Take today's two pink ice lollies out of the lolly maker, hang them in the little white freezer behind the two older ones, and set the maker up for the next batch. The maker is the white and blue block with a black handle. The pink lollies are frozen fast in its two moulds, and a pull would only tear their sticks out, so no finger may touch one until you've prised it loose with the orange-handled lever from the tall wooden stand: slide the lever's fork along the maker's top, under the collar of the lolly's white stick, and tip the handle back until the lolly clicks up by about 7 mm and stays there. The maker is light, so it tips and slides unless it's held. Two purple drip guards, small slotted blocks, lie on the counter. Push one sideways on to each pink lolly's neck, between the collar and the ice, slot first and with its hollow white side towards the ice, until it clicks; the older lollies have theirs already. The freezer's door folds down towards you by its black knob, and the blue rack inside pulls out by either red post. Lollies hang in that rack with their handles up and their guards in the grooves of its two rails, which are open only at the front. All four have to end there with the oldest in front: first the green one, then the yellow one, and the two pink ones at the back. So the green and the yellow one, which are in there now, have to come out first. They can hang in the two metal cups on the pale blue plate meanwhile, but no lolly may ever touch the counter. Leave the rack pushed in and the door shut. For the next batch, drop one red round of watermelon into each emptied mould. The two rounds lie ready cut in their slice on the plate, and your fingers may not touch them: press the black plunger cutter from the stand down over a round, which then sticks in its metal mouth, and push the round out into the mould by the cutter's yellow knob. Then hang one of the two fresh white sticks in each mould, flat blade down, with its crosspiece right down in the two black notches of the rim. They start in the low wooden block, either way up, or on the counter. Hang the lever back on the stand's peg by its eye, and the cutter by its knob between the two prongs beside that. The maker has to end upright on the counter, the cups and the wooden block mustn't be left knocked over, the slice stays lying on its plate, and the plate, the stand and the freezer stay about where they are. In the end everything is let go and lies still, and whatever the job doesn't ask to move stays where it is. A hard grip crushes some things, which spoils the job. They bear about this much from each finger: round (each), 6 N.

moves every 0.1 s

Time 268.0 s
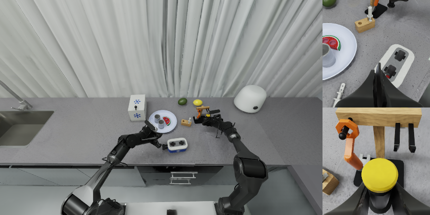C546 R579688396478560577597505524021 L496663348561561550563500422000

R516498508502505497490
R516498507502505496490
R515497507502504497490
R513496505503503496490
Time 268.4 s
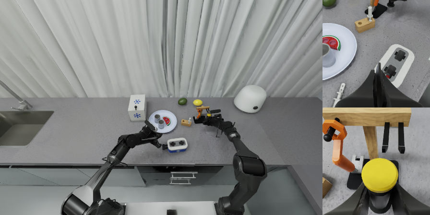C546 R581689397480560578598505521021 L496663348561561550563500422000

R511495503503503496490
R509494502502502496490
R508494502502502496490
R507495501502502496490
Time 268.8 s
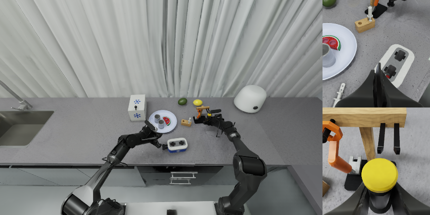C546 R582689398481560578598505520021 L496663348561561550563500422000

R507495501502501496490
R506495501502501497490
R504496500
R503496500
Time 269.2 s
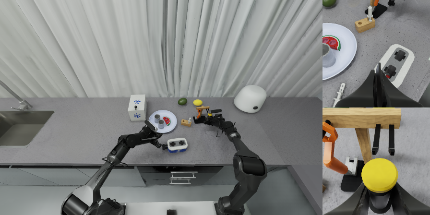C546 R583689398483559579598503519021 L496663348561561550563500422000

R502496500
R501497500
R500497500
R500498500
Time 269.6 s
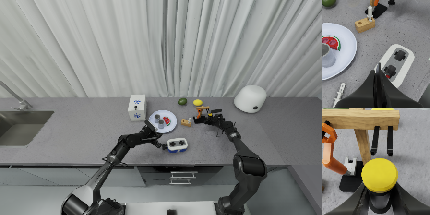C546 R584689398484559579598502519021 L496663348561561550563500422000

hold
hold
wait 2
R499499504 L499507504498501503522
R499499509500499500490 L497515508496501507522
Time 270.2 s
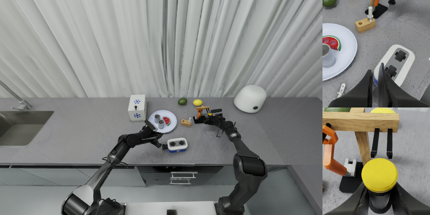C546 R584688398484558579598502519021 L496663348561561550563500423007

R499500508 L494526513493503512515
R498505504 L491535515491504516500
R497509500 L488540517489504518500
R497509500 L487541517488505519500
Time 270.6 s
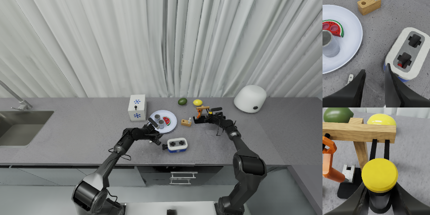C546 R584686400484557581598500519021 L494672354553573543560503420022

R497509500 L486541517488505519500
R497508500 L486540516488505519500
R497506503 L485540515488505519500
R497503505499498500490 L485538514488505519500
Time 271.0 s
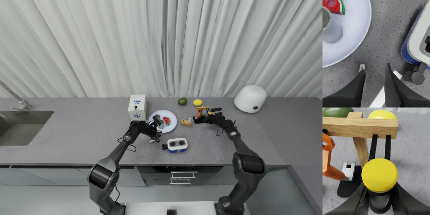C546 R584688401483558579598501520021 L491687362538588528554504416022

R498501505 L488526508491504514500
R498499506 L488521505493503512500
R498499506 L488517504493503511500
R498499505 L489512501495502509500
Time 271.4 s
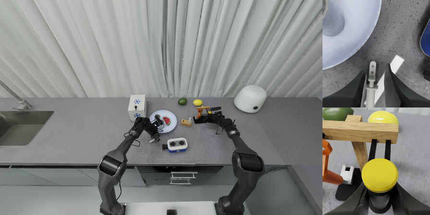C546 R584688403483559579598501521021 L489696367528594520550504413022

R498499503 L491506497496501506500
R497499501 L492500493497501504500
R497498506500498501490 L493496492498500503500
R497497511500497500490 L493495492498500503500
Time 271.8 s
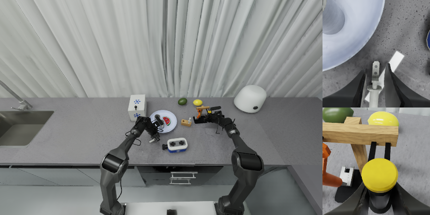C546 R584688404482559579598501522021 L488698368526595519549503413022

R497497510 L493495492
R498498509 L493495492
R498498508501499500490 L494496493
R498497509 L496495495
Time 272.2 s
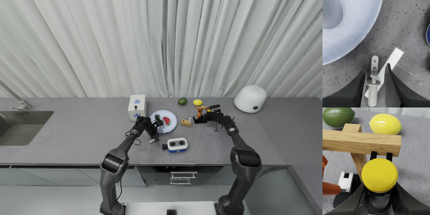C546 R583688407480559578597501524021 L487698366524596517549503413022

R498497508501498500490 L498495497
R498499506 L499497498
R499502504
R499502503
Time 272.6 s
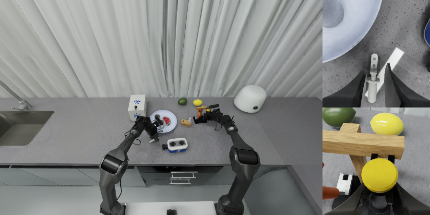C546 R583690409479560577597501525021 L487697366524596517549503413022

R499500503
R500499502
R500498502
hold
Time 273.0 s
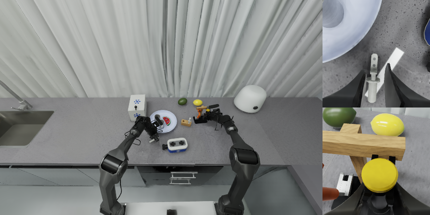C546 R583690409479559578597501526021 L487697366524596517549503413022

hold
hold
R500499501501501501521 L502509502
R500499500501501501521 L504517505
R500499500501500500516 L506523506
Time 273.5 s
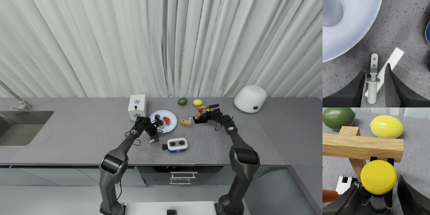C546 R583689410479558578597501525040 L487698366524596517550503413022

L507526508
L507526507
L507524506
R501495492 L507517504
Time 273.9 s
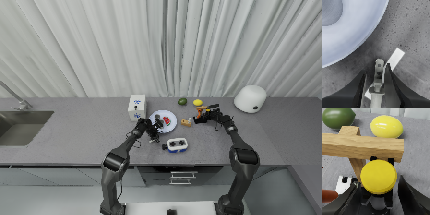C546 R583689410479558578597501525041 L487704368523596517551503414022

R503490485 L506511502
R502481474 L506507501
R502475466500499500500 L505506501
R501479471 L505505501
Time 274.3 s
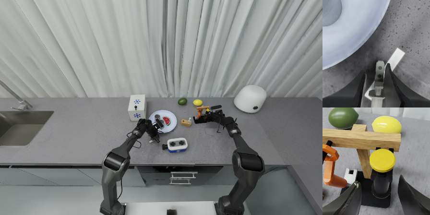C546 R583684402479558579597501525041 L487706368523596517551503414022

R493485470498498500489 L505505501
R486490467497498499489 L504504500
R483493466496497499494 L503502500
R476493467496495499500 L502501500501501499478
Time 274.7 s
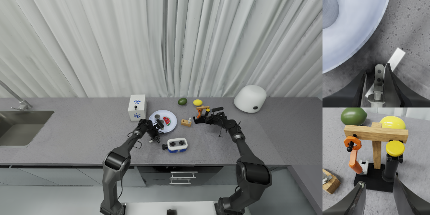C546 R581679393479559578597500526030 L488707368523596517550504413022

R471495468496494499500 L501501500500501499478
R472498471496495499500 L501500499500500499492
R468506484494493498500 L500500499500500500492
R464513497493492498500 L499500500500499500492
